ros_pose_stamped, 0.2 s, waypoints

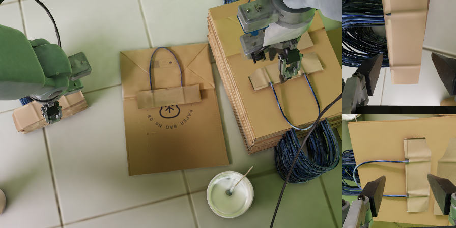R 473 -229 244, -15 -8 -99, 95 25 -16, 56. L 460 277 98, 8 22 -97, -90 -41 -17, 62. Camera 121 1 1194, 27 -1 -96, -4 -100 0
right_pose: {position: {x: 0.4735, y: -0.2293, z: 0.2436}, orientation: {x: -0.606, y: -0.791, z: 0.074, w: 0.035}}
right_gripper: {position: 0.0564}
left_pose: {position: {x: 0.4597, y: 0.2768, z: 0.0981}, orientation: {x: -0.838, y: 0.532, z: 0.026, w: 0.117}}
left_gripper: {position: 0.0624}

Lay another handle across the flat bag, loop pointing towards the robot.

right_pose: {position: {x: 0.4706, y: -0.2691, z: 0.2786}, orientation: {x: -0.615, y: -0.782, z: 0.022, w: 0.097}}
right_gripper: {position: 0.0566}
left_pose: {position: {x: 0.4624, y: 0.2774, z: 0.0883}, orientation: {x: -0.839, y: 0.531, z: 0.024, w: 0.118}}
left_gripper: {position: 0.0625}
